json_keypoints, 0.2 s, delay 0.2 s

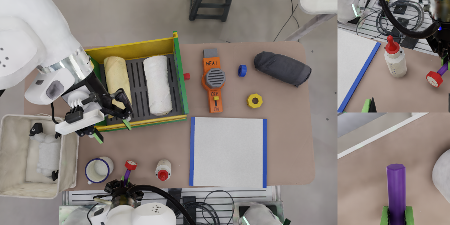R 240 168 81, 20 19 -96, 34 90 25, 17. L 429 134 337, -70 -31 -64, -41 91 0, 72. Camera 451 -5 845, 6 1 -100, -2 -100 -1
{"right": {"points": [216.2, 145.1, 195.9, 234.1, 151.5, 75.9, 246.8, 184.9, 85.3]}, "left": {"points": [513.2, 171.2, 414.1, 410.4, 176.2, 337.1, 448.0, 92.0, 336.7]}}

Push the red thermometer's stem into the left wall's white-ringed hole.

{"right": {"points": [230.1, 132.8, 223.2, 247.5, 148.7, 105.0, 252.7, 167.5, 110.1]}, "left": {"points": [513.2, 171.1, 414.1, 410.3, 176.5, 337.1, 448.0, 91.8, 336.6]}}
